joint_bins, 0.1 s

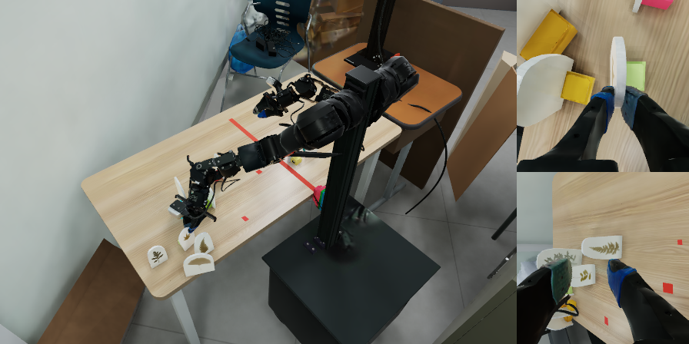R joints 25 10 -33 92 70 -33 -44, 366 52 223, 52 65 -55, 2 -65 -76, 27. L joints -40 -7 -77 55 30 40 43, 201 465 71, -17 49 -85, 97 24 -6, 6. Camera -435 716 1048, 52 -43 -74, -64 -77 0

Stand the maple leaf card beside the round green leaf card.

128 128 128 128 128 128 128 74 127 130 130 134 133 128 137 0
